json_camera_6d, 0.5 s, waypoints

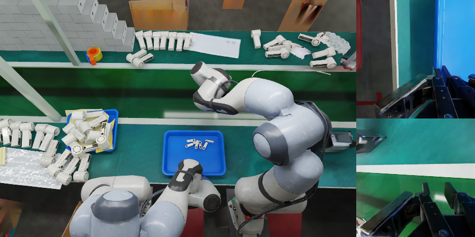R 287 -57 1160, 61 47 64, -78 19 60, 29. L 87 291 1146, -11 -6 99, 1 -100 -6, 7. Camera 1208, -1 -46 -89
{"right": {"position": [0.287, -0.057, 1.160], "rotation": [-0.161, 0.861, -0.483, -0.778, 0.190, 0.599], "gripper": 0.029}, "left": {"position": [0.087, 0.291, 1.146], "rotation": [-0.994, 0.001, -0.113, 0.006, -0.998, -0.059], "gripper": 0.007}}

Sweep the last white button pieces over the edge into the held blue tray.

{"right": {"position": [0.286, -0.057, 1.161], "rotation": [-0.164, 0.861, -0.481, -0.777, 0.188, 0.601], "gripper": 0.029}, "left": {"position": [0.101, 0.284, 1.159], "rotation": [-0.995, -0.005, -0.104, 0.014, -0.996, -0.085], "gripper": 0.000}}
